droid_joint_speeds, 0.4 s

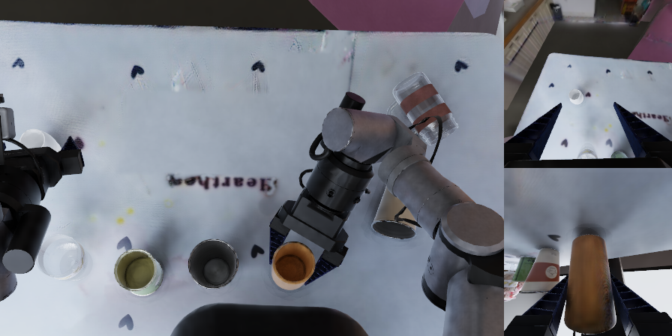R joints -67 -29 72 -45 -116 91 -39, 258 -76 79, -61 35 -72, -48 -87 -1, 69. L joints -50 99 -66 -137 24 55 -5, 420 335 242, 73 10 -67, 13 -99 0, 103. Camera 118 -13 1130, 29 1 -96, 3 -100 0

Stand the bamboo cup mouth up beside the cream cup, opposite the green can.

[0.00, 0.13, 0.01, 0.27, 0.00, 0.03, -0.14, 0.73, 0.00, 0.00, 0.00, 0.00, 0.00, 0.00, 0.00, 0.00]
